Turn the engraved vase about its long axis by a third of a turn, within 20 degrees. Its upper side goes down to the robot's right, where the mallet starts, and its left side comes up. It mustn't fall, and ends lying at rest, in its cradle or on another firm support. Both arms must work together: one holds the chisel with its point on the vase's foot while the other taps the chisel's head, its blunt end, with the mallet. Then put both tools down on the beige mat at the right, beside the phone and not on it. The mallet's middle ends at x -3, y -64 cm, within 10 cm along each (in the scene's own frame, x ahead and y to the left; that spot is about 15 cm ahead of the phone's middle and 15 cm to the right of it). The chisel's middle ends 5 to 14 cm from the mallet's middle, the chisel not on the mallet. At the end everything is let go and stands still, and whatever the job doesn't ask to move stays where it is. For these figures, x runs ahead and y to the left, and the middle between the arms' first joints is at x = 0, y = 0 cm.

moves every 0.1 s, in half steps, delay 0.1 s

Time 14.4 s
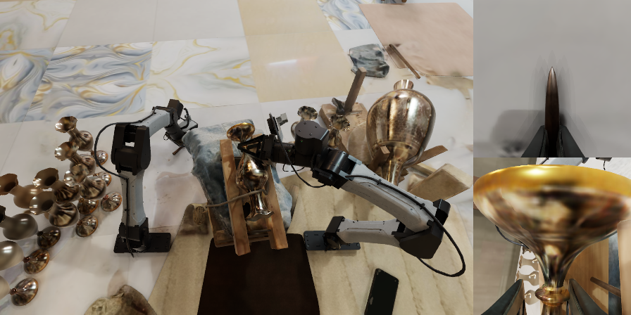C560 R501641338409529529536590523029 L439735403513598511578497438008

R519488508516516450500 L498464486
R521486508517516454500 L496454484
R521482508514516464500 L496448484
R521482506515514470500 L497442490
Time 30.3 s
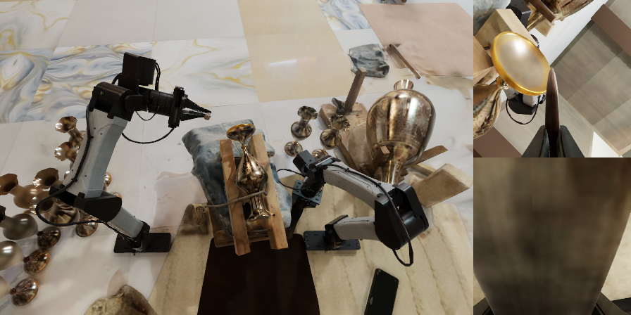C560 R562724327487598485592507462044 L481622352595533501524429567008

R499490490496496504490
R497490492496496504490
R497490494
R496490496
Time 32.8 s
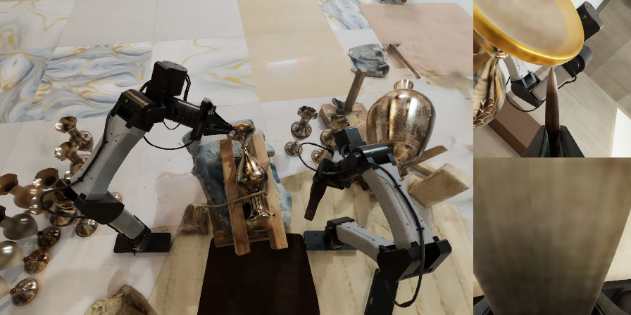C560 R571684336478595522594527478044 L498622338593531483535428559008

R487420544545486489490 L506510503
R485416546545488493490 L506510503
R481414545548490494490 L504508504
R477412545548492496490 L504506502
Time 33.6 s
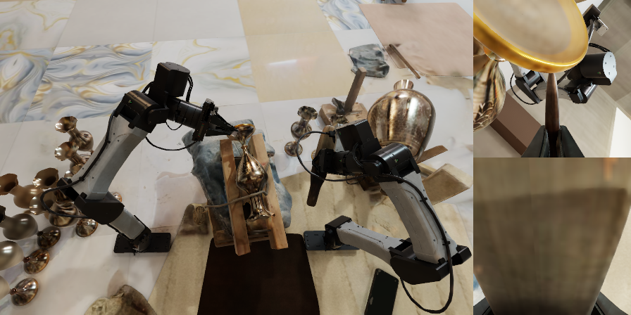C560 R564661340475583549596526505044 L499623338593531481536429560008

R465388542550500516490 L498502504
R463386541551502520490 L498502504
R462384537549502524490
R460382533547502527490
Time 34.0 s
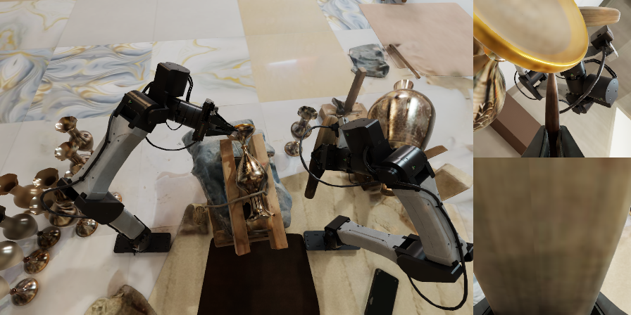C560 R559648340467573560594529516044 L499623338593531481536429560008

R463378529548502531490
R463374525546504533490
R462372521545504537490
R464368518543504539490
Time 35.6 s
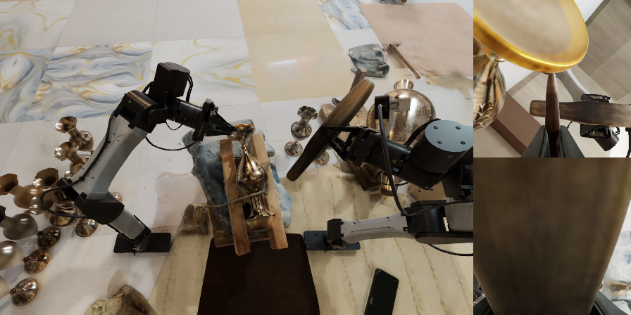C560 R543598322422517561556563554044 L499623338593531481536429560008

R421452479490498533490
R419468479491498525490
R421480475490498521490
R423488475490498519490
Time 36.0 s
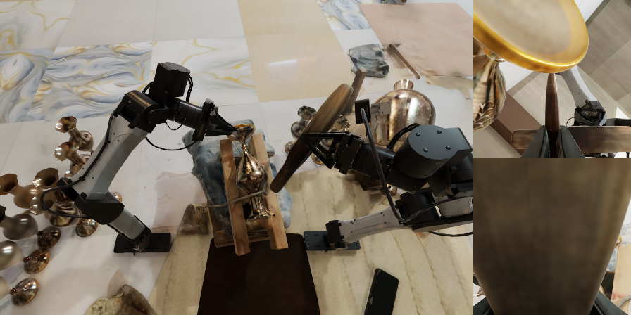C560 R532599317418519554551566555044 L499623338593531481536428560008

R422496469492498515490
R421502465491498513490
R425502465492498515490
R434500470494500515490
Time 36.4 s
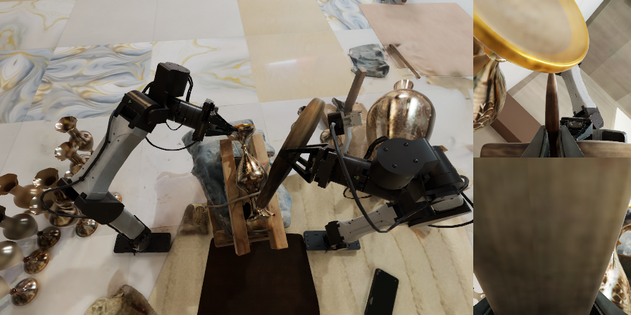C560 R521605310416526547551564557044 L499623338593531481536429560008

R445492474494502517490
R462474486495506523490
R467472490493506523490
R467476492494508521490
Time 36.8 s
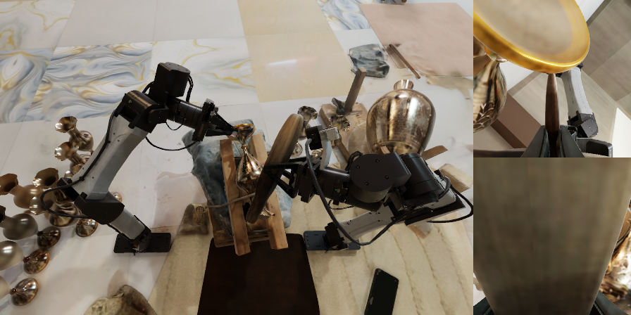C560 R516609306415529543551563559044 L499623338593531481536429560008

R464480488494506519490
R464482488496506519490
R467480490496506519490
R467478492496508521490
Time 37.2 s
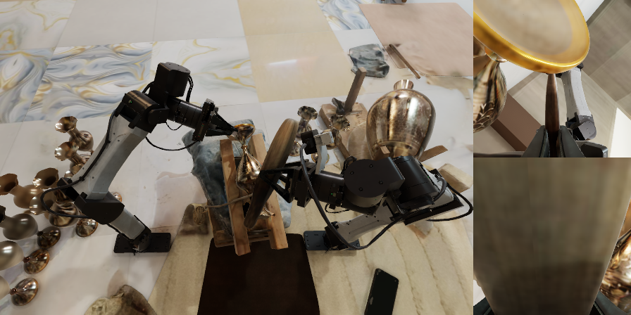C560 R514611304414531541551562559044 L499623338593531481536429560008

R467476492494508521490
R467478492494508521490
R471474495494508521490
R476472499496508521490
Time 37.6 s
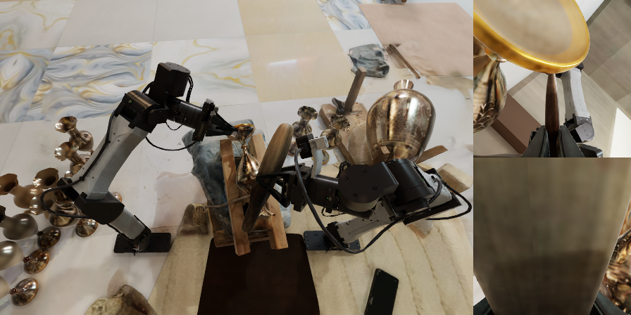C560 R513612302414532540551562560044 L499623338593531481536429560008

R478470501496510521490
R478468503496510521490
R478468503496510521490
R478468503497510523490
R482468502495508523490
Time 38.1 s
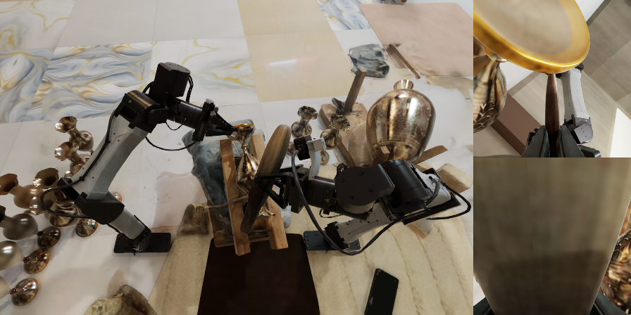C560 R512612302415531542551562559044 L499623338593531481536429560008

R486470502494506521490
R490472501496504517490
R494476501497502512490
R496484498499500508490
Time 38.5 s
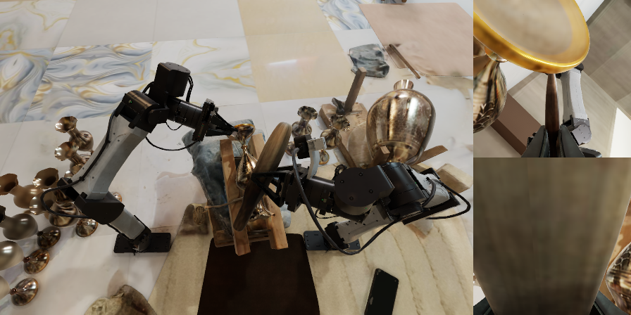C560 R510609303414525544549566557044 L499623338593531481536429560008

R498492498
R498498496
hold
R500504498
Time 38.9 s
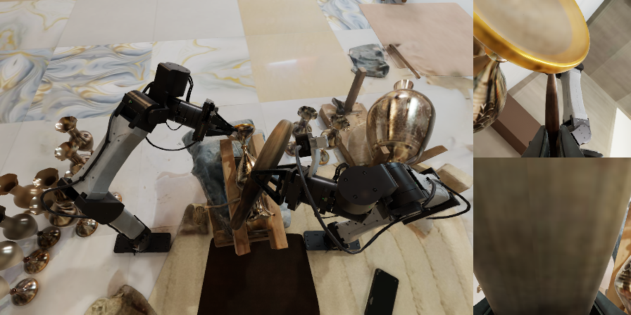C560 R510608302413523544547568556044 L499623338593531481536429560008

R500504500
R500504500
R500504500
R500504500
R500504500
R500504500
hold
R476518501
R450532502500498496490
R428540504
R416536504498496502490
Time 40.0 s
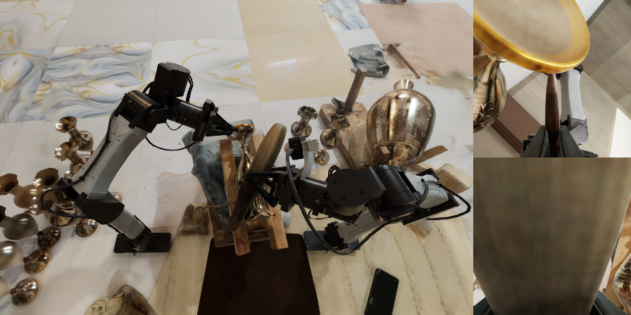C560 R505613303415527545550566556044 L499623338593531481536429560008

R412528502497494506490
R412516504497494508490
R408498507497494510490 L500502502
R407488511497494512490 L500504502
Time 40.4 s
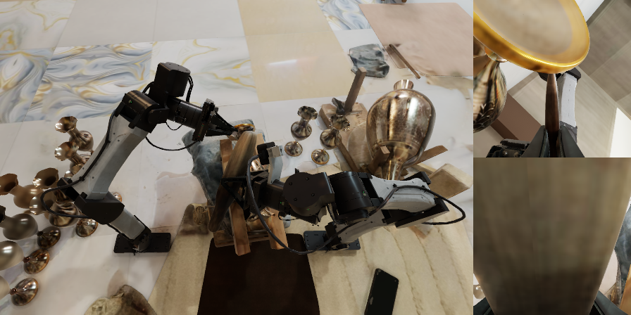C560 R491621305415530544552565556044 L499623338593531481536429560008

R439500529497496512490 L500504502
R473504545498496514490 L500504502
R501500546498496516490 L500504504
R509484527500494516490 L500504504
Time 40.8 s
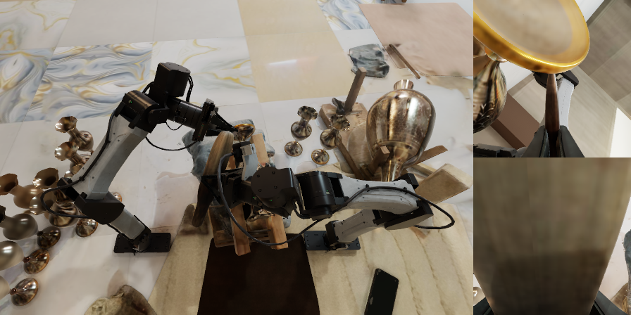C560 R483629311415532543553563557044 L499624339593532483536429561008

R510470513498498516490 L500498496
R504444485498500516490 L497494490502504496493
R502426462498500514490 L497494492502504496493
R502426464498502514490 L497494492
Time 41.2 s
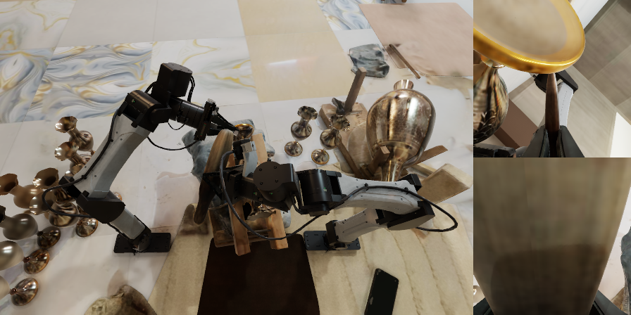C560 R483628310414530542550565557044 L500625340593533482536430561008

R506462499497502512490 L495492493
R514514547499506506490 L495492493
R515528555498508502490 L495492493
R512502531499502506490 L493492493
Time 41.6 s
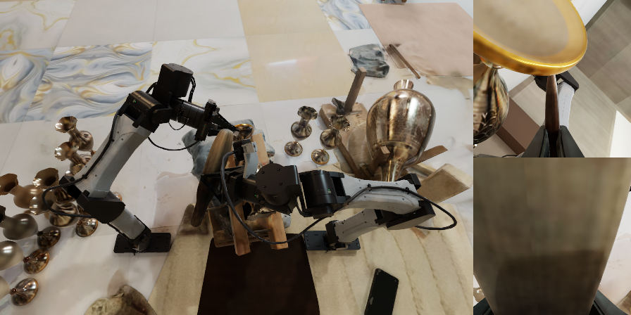C560 R484630313415531543552564557044 L500625340593532482536430561008

R507468505498498514490 L495490491
R504442479498498516490 L495490491
R503424459498500514490 L495494495
R504426465498502514490 L498496496
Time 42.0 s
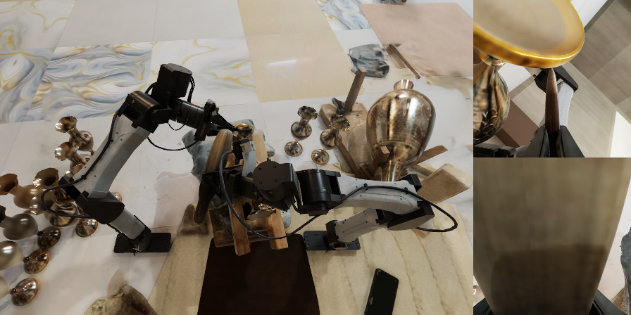C560 R483626309413529540549565558044 L499624339593532482536429560008

R506462501497504512490
R514516547499506506490
R515528555498508502490 L502504502
R512502531499502506490 L502504502
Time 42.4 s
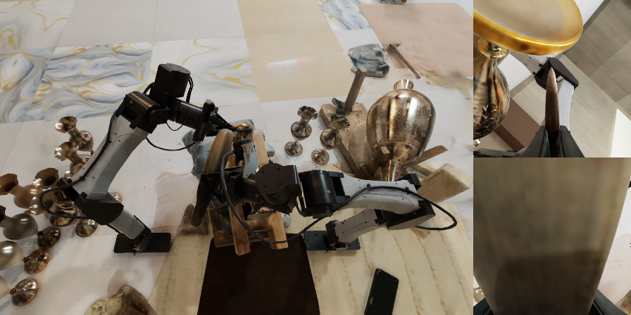C560 R483630312414530542551564558044 L499625340593532484535429560008

R509474511497500512490 L504496496
R508450485497502512490 L502494496
R504432463497502512490 L502496496
R506432467497504512490 L502496496
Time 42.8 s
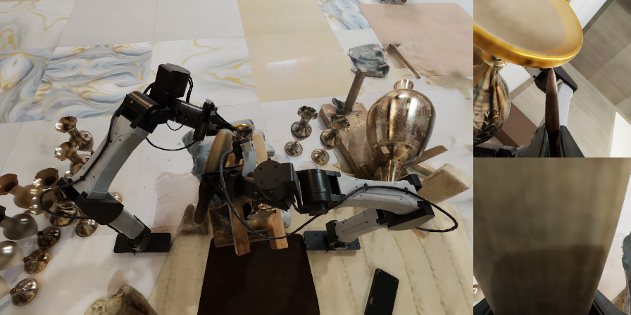C560 R483628311414530541550564558044 L499625339593531482535429560008

R527440473497504512490
R553466486497508506490 L500500504
R573468489498508502490 L501500506
R587454488499506506490 L500500504
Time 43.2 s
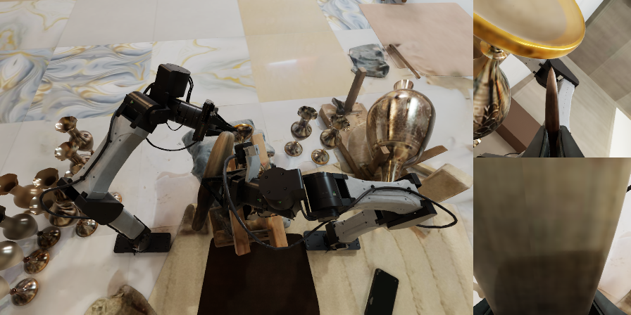C560 R486623305413528540548565559044 L499624339593531481536428560008

R588448494499506506490 L501502506
R577452501499508506490 L503506506
R563460503498508504490 L503506506
R543468505496508504490 L503506506
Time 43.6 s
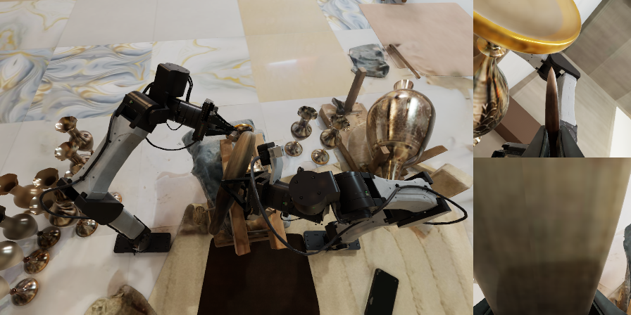C560 R496618302412527540547566559044 L499624339593531482535428560008

R539468505496506504490 L502506504
R537466506497506506490 L502504504
R537462504497504508490 L502504502
R539462503497504508490
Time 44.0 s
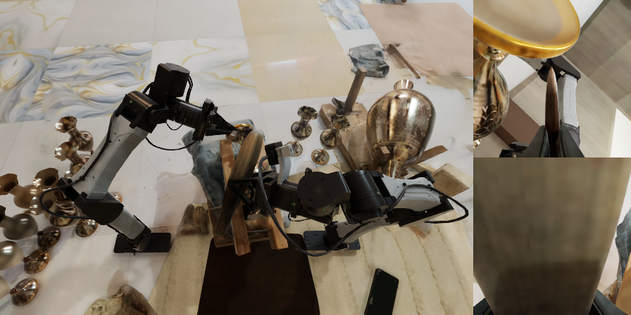C560 R499617302413529541549565558044 L499624339593531483535428560008

R537460506497506508490
R537460506497506508490
R535462506497506508490
R531468508497506508490
